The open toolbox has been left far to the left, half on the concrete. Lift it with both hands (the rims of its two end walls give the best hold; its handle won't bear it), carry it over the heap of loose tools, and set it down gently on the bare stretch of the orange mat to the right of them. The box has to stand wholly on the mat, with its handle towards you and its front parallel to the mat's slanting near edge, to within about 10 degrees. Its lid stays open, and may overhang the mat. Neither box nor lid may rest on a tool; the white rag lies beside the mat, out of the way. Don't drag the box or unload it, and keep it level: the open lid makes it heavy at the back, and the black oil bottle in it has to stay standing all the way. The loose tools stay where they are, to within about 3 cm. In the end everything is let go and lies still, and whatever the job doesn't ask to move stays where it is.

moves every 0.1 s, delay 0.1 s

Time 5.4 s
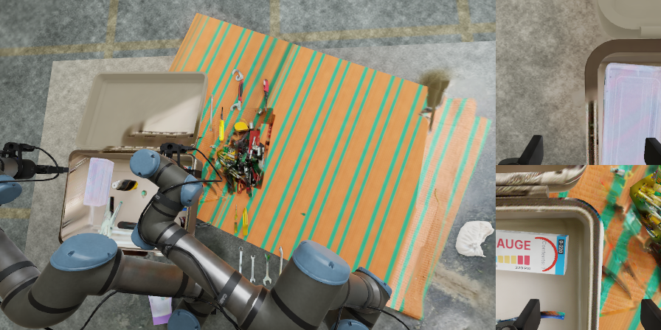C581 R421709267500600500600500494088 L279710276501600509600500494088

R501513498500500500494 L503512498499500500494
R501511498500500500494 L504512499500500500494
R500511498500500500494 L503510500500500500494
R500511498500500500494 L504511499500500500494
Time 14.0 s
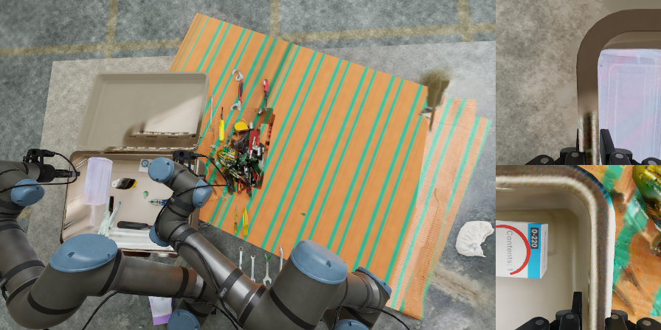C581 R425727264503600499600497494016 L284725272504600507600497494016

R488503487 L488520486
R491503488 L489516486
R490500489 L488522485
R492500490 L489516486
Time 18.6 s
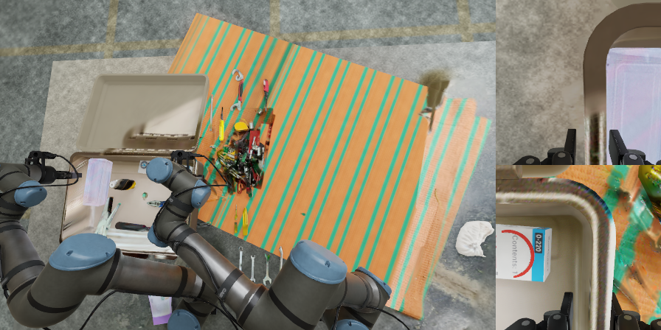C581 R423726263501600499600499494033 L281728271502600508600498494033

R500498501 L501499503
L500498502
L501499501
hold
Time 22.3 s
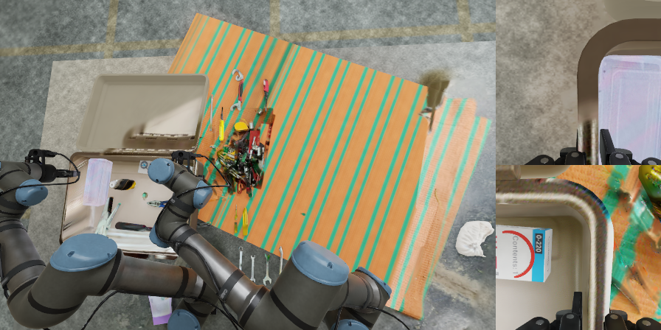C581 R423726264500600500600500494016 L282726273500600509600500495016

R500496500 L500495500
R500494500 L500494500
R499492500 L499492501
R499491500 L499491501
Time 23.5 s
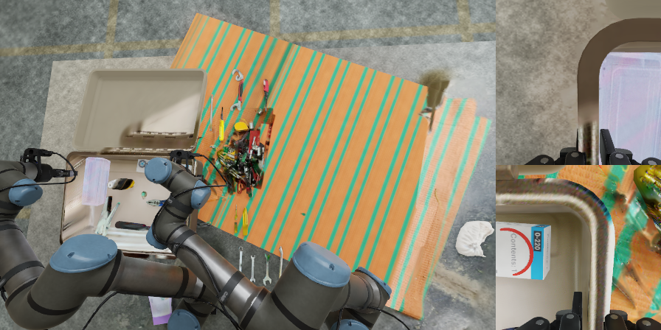C581 R423723263500600500600500494016 L282723273501600508600499495016

R499494501 L499495500
R499496500 L499495501
R499497500 L499496501
R499497500 L499496500
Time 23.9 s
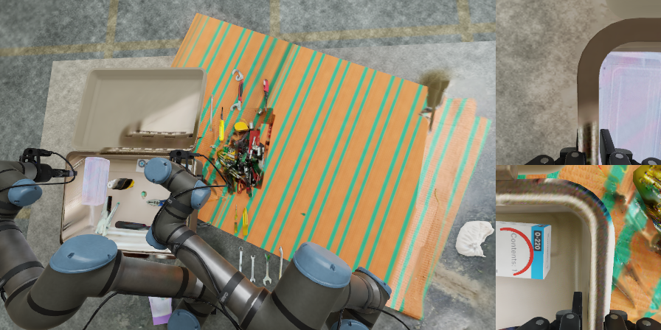C581 R423722264500600500600500494016 L282722273501600508600499495016

R499498500 L499497500
R499498500 L499498500
hold
hold
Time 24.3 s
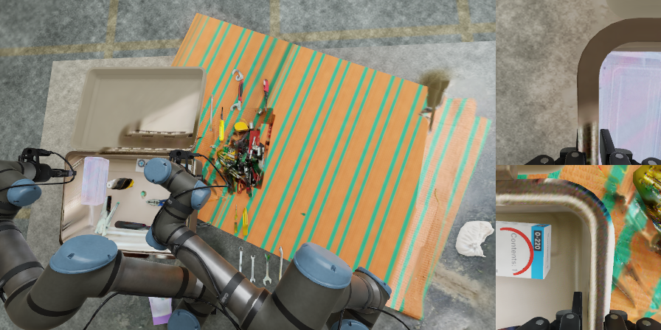C581 R423721264500600501600500494016 L282721273501600508600500495016

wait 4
R500498500 L500498500
R500495500 L500496500
R500493500 L500493500
R500492500 L500492500
R500492500 L500491500
R501492500 L501492500
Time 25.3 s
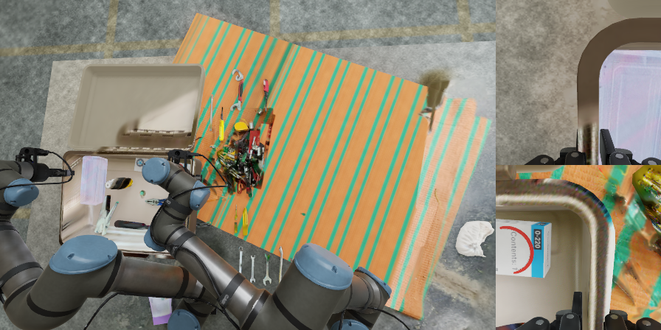C581 R423719264500600501600500494016 L282719273500600508600500495016

R501492500 L501492500
R501492500 L501492500
R500492501 L500492500
R500492501 L500492500
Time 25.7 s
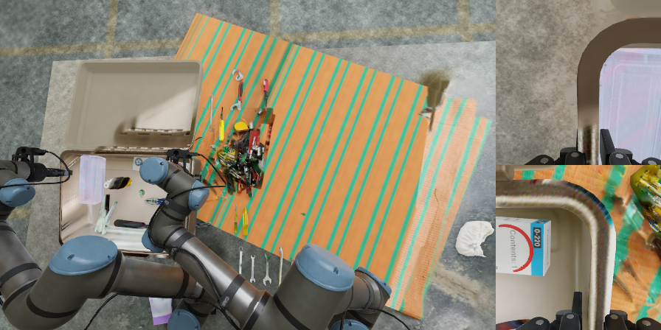C581 R423716263500600501600500494016 L282716273500600508600500495016

R501495500 L500495500
R501498500 L501497499
hold
hold
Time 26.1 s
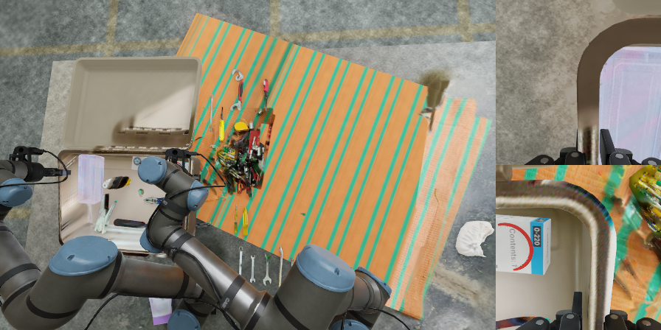C581 R423715263500600501600501494016 L281715273500600509600500495016

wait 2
R501503502 L501503501
R501505503 L501505503
R501509506 L501509505
R501512507 L501513506
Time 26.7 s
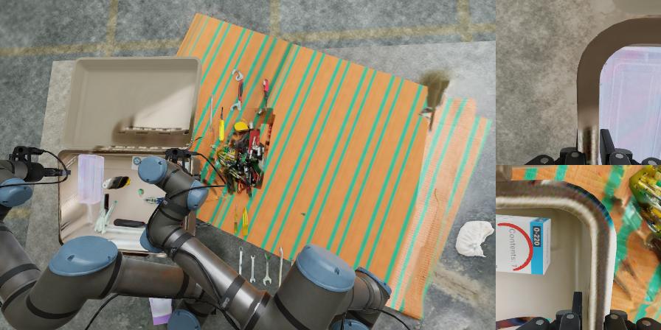C581 R423715264499600501600501494016 L282715273500600509600500495016

R501512506 L501512506
R501511505 L501512505
R501511505 L501511505
R500511505 L501511505
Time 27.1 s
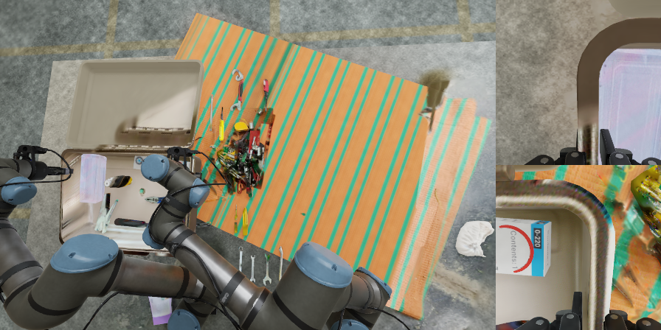C581 R423718266499600501600501494016 L282718275500600509600500495016

R501510504 L501510504
R500509504 L500509504
R501508504 L501509505
R501509503 L501509505
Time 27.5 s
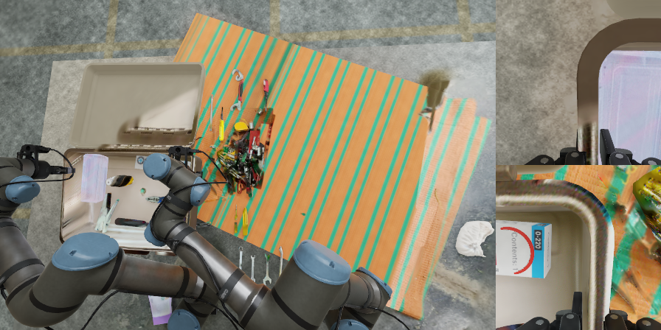C581 R423720267499600501600501494016 L282720276500600509600500495016

R501508503 L501508504
R500507502 L500507503
R501507502 L501507503
R501507502 L501507503
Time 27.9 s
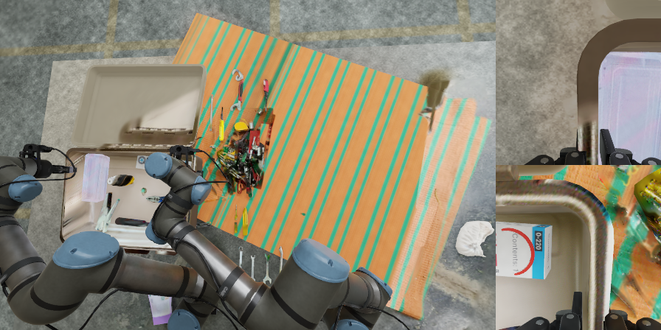C581 R423722268499600501600501494016 L282722277500600509600500495016

R501507502 L501506503
R501507502 L501507502
R501507502 L501507502
R501507502 L501507502
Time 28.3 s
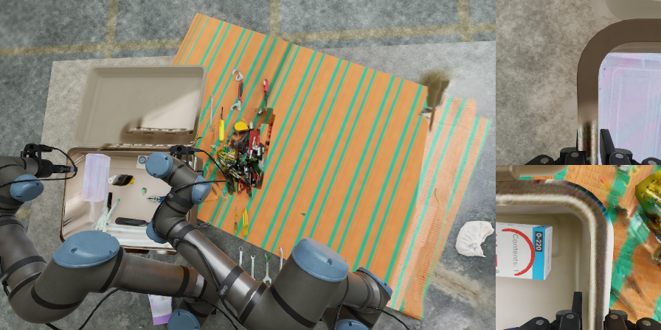C581 R423723268499600501600501494016 L282723277500600509600500495016

R501507502 L501507502
R501506502 L501507502
R501506502 L501507503
R501506501 L501507502
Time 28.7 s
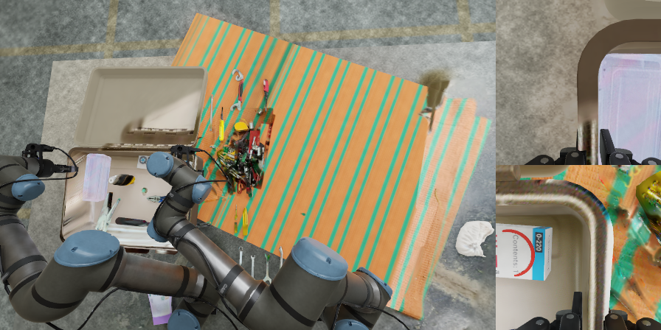C581 R423724269499600501600501494016 L282724278500600509600500495016

R501506502 L501506502
R501506502 L501506502
R501506502 L501506502
R501506502 L501506502
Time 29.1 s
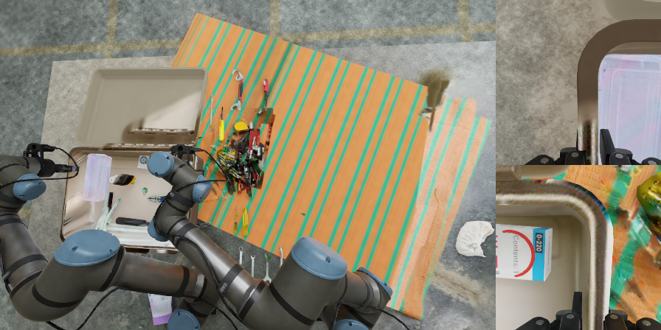C581 R423724269499600501600501494016 L282724278500600509600500495016

R501506502 L501506502
R501505501 L501506502
R501504501 L501505502
R501504501 L501504501
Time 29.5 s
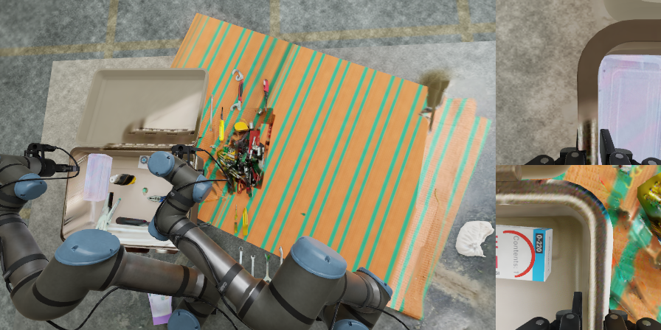C581 R423725269499600501600501494016 L282725278500600509600500495016

R501504501 L501504501
R501504501 L500503501
R501503500 L500502501
R500502500
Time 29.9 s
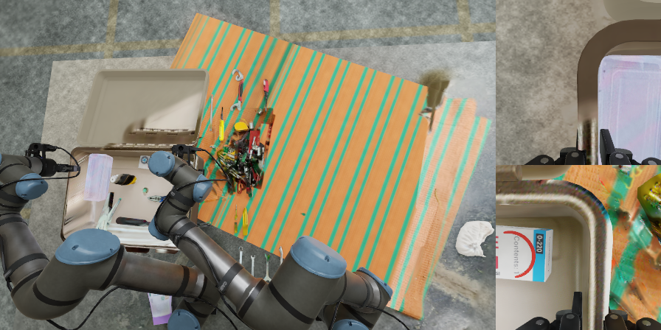C581 R423726270499600501600501494016 L282726279500600509600500495016

hold
hold
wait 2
R500501499499500500514 L500501499500500500514
R500501499499500500513 L500501499500500500513
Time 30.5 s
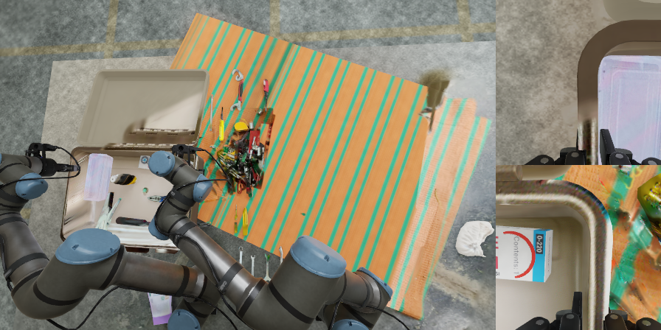C581 R423726270500600501600501494016 L282726279500600509600500495016

R500501499499500500513 L500501500500500500513
R502502500500500499505
R501502500
hold
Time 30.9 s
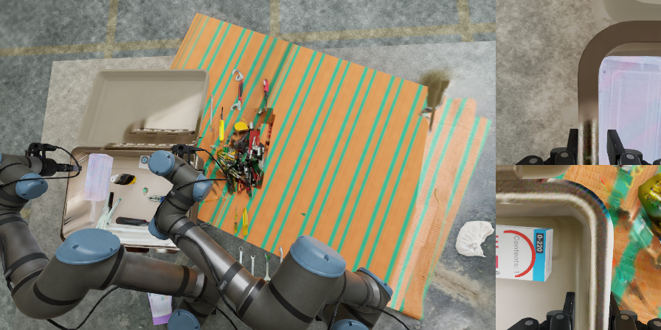C581 R423726270500600500600500494029 L282726279500600509600500495029

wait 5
R500500498 L500500498
R500500496 L500500496
R500500495 L500500495
R499498496 L499498496
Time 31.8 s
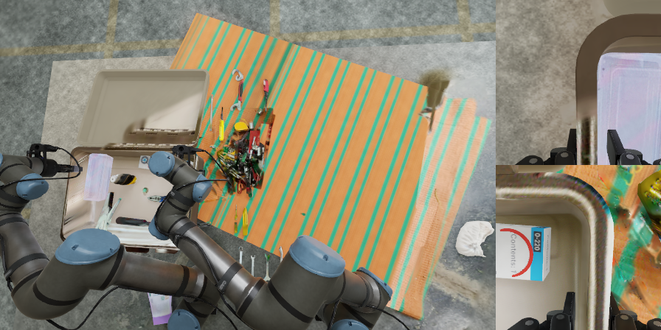C581 R423727269500600500600500494029 L282727278501600508600500495029

R499497497 L499497497
R499497497 L499497497
R500497498 L499497498
R500498498 L499497498
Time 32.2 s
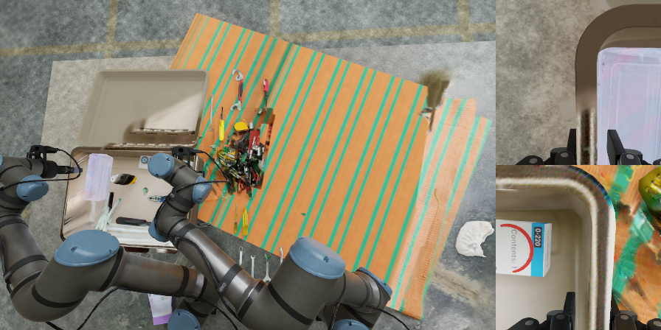C581 R423727267500600500600500494029 L282727277501600508600500495029

R500498498 L498497498
R500498497 L498497497
R500497497 L499497497
R499497497 L499497498
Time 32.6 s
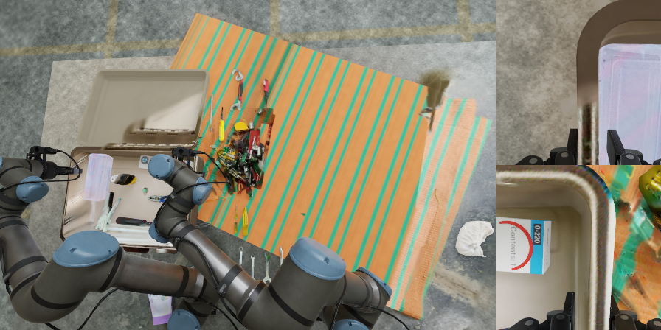C581 R423727267500600500600500494029 L282727276501600508600500495029

R499497497 L499497498
R499498497 L499497498
R500498497 L499497497
R500498498 L499497498
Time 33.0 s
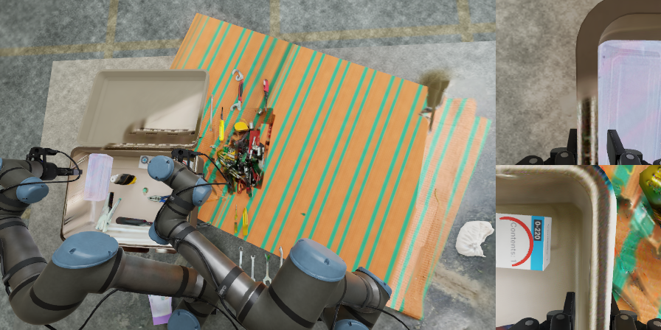C581 R423727265500600500600500494029 L282727275501600508600500495029

R500497498 L499497498
R500497499 L499497500
R500497499 L499497500
R500498500 L499497501
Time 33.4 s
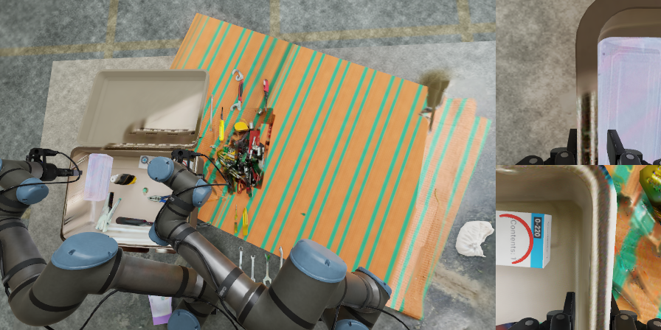C581 R423727265500600500600500494029 L282727274501600508600500495029

R500498500 L499497500
L499498500
hold
hold
hold
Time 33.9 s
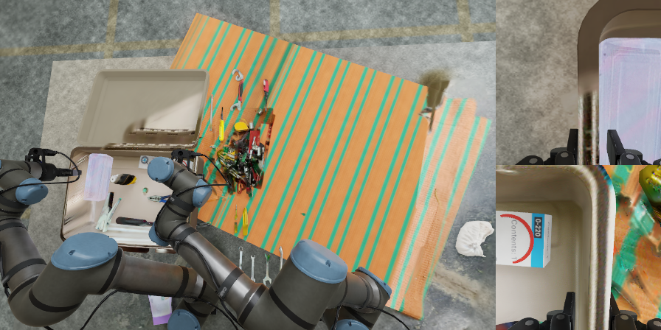C581 R423726265500600500600500494029 L282726274500600508600500495029

hold
R500500500500500500482 L500500500500500500481
R500500500500500500482 L500500500500500500482
R500500500500500500483 L500500500500500500483
R501499500500500501495 L500500500500500500495
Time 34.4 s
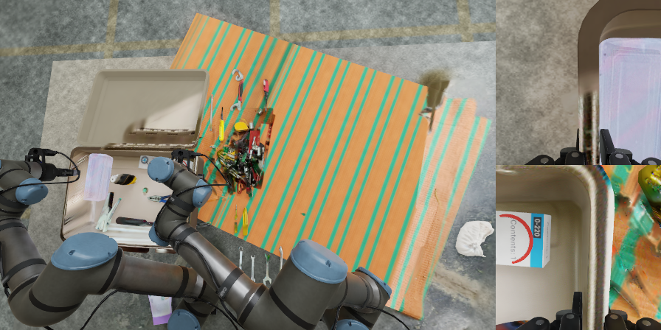C581 R423726265500600500600500494016 L282726274500600509600500495016

R501499500500500500495 L500500500500500500495
R501499500500500500495 L500500500500500500495
hold
hold
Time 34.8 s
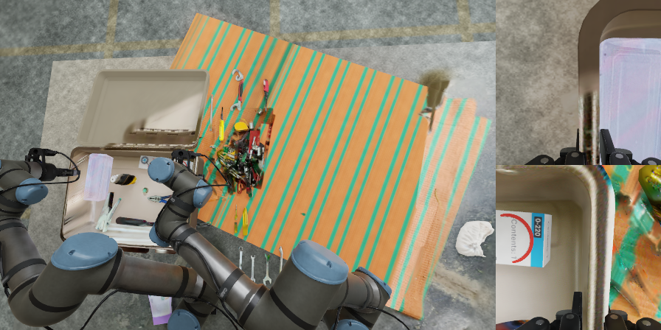C581 R423726264500600500600500494016 L282726274501600509600500495016

hold
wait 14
R501498502500500500485 L500499500500500500485
R501497501 L500498500
R501496501 L500496500
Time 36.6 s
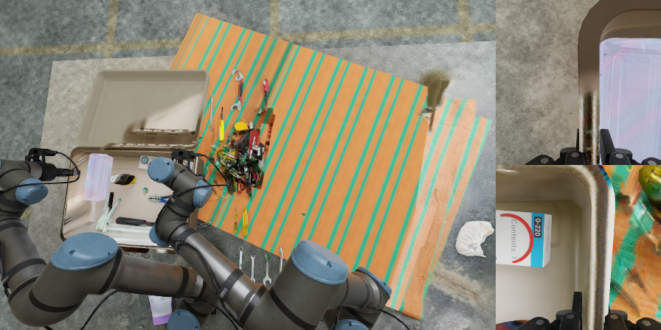C581 R423726264500600500600500494016 L282726274501600509600500495016

R501494502 L500495501
R501493502 L500493501
R500491502 L499491501
R500490503 L499491501
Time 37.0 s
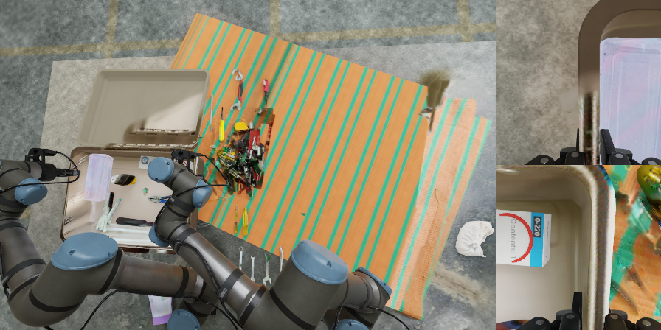C581 R423726264501600500600499494016 L282726274501600508600499495016

R500489503 L498489502
R500488503 L498488502
R500488503 L498488502
R500487502 L498487502
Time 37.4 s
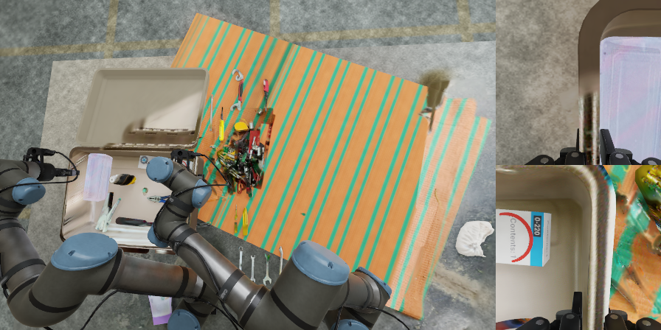C581 R423724264500600500600500494016 L282725274501600508600499495016

R500487503 L498486502
R500487502 L499485502
R500487503 L498485502
R500489502 L498489502
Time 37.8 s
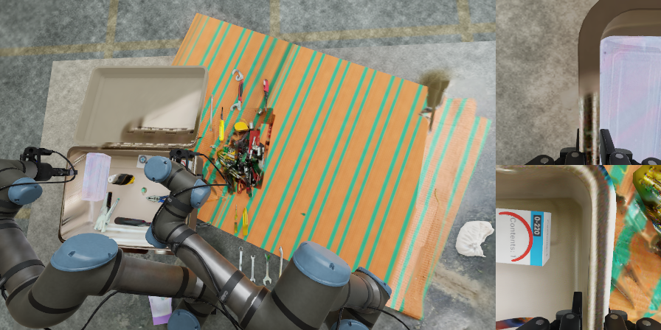C581 R423722264501600500600499494016 L282722274501600508600499495016

R500492503 L498492502
R500494502 L499494501
R500495502 L499494501
R500495502 L499494501
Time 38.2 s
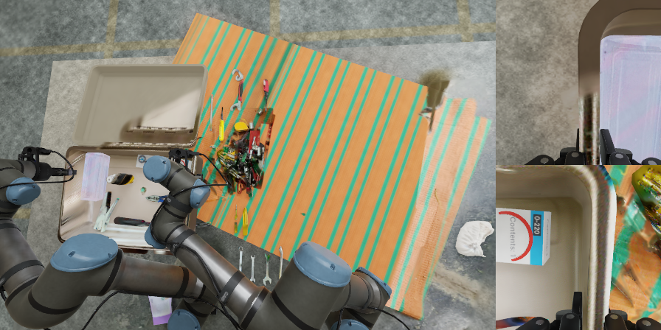C581 R423721264500600500600500494016 L282721274501600508600499495016

R500495503 L498494502
R500495503 L498495502
R500495502 L499496501
R500495502 L499498501
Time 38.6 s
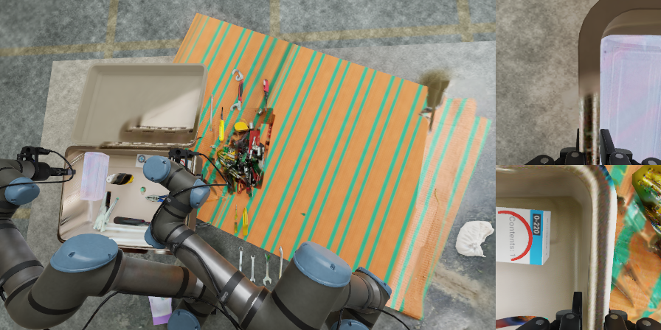C581 R423720264500600500600500494016 L282720274501600508600499495016

R500495502 L499498501
R500495502 L499497501
R500495502 L499498500
R500495502 L499498500
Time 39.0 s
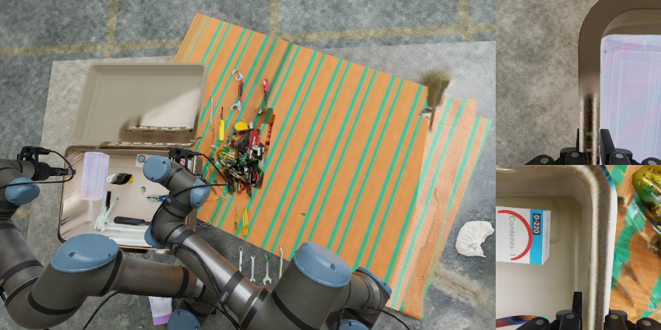C581 R423720264500600500600500494016 L282720274501600508600500495016

R500495502 L499498500
R500495502 L499498500
R500495502 L499498500
R500496502 L499498500
R500496502 L499498500
R504493506 L503495504
R508491510 L506493509
R511489514 L509491512
R510487514 L509489512
R511486512 L509489510
R510486511 L509488509
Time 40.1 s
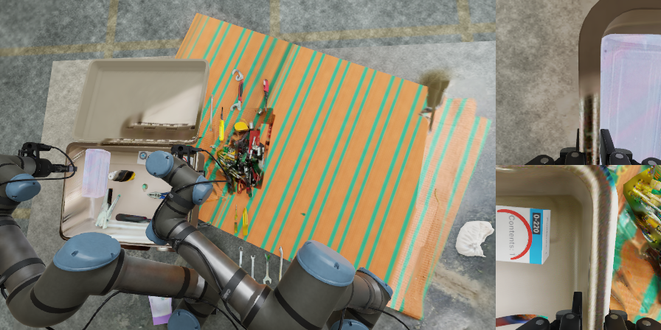C581 R426718268500600500600500494016 L285718278501600508600499495016

R510485510 L509488508
R510484510 L509487508
R511483510 L509486508
R511483510 L509485508
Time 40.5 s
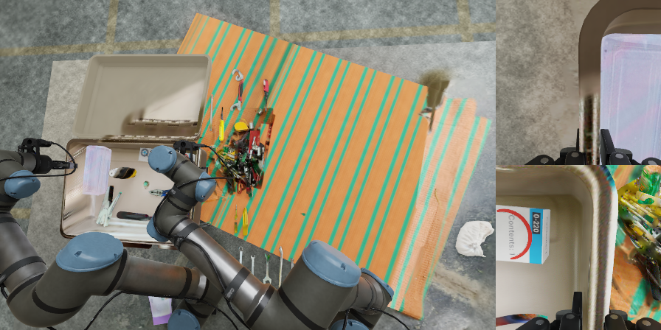C581 R430715270500600500600499494016 L289715281501600508600499495016

R510483509 L509486507
R511483508 L509486507
R511483508 L509486507
R511483508 L510486507
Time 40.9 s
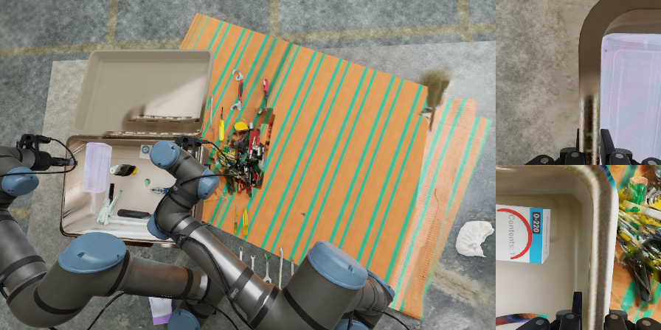C581 R434711273500600500600500494016 L292711283501600508600499495016

R512484508 L510486506
R512483507 L510486506500501500490
R511483507501501501490 L510486506
R511484507 L510486506
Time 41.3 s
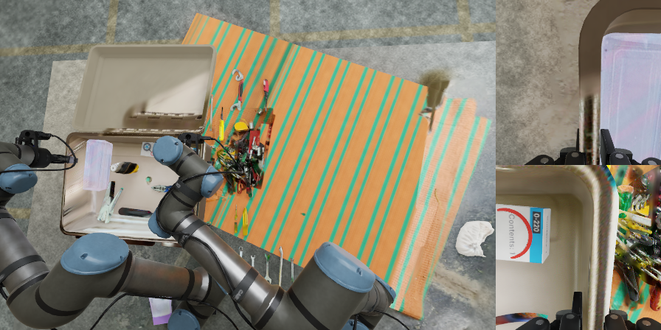C581 R437707274500600500600500494016 L296707285501600508600499494016

R512484507 L510486505
R513484506 L511486505
R513484506 L511486505
R513485506 L511487505
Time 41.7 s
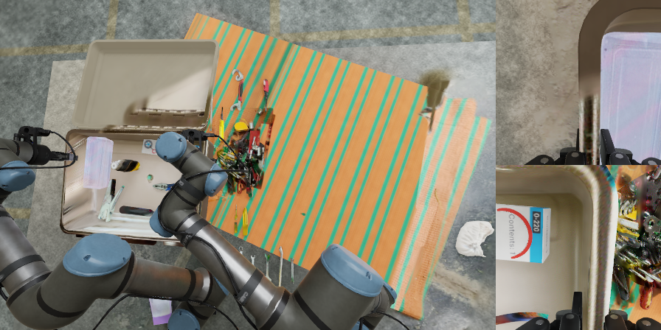C581 R441703276500600500600500494016 L300702287501600508600499494016

R513486506 L511488505
R514486505 L512488505
R514486505501501500490 L512488505
R515486505 L513488505
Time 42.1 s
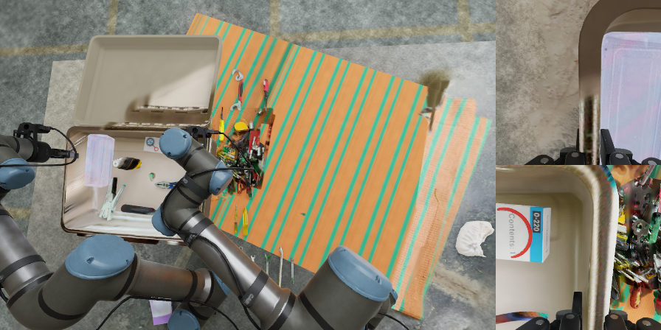C581 R446699277500600500600500494016 L305699289501600508600499494016

R514487505 L512490504500501501490
R515487505 L513490504
R515488504 L513491503
R516488504500501501490 L514491504
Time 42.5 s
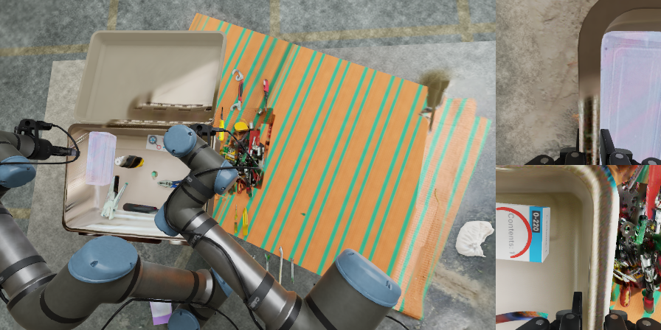C581 R450696278500600500600500493016 L309696290501600508600500493016

R515488504 L513491503
R516489504 L514492503
R516490504 L514493503
R517490503 L515494503
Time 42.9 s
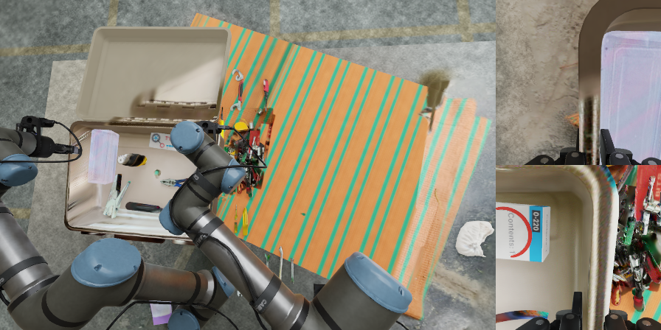C581 R455693279500600500600500492016 L314693292501600508600500493016

R516491503 L514494503500501500490
R517492502501501500490 L515495503
R517493503 L515495503
R518493503 L516496503
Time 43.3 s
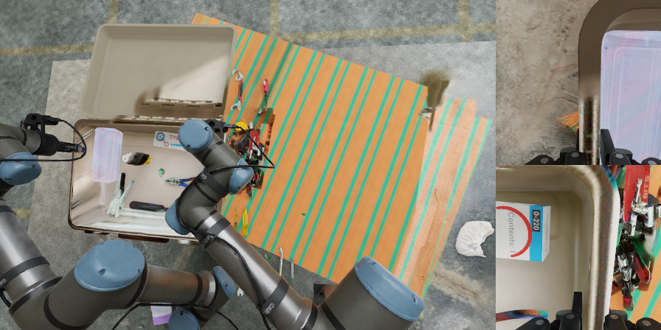C581 R460692279500600500600500492016 L320691293501600508600500492016

R517492504 L515495503
R517494502 L515497503
R517494502501501501490 L515498503501501500490
R518496502 L516499503
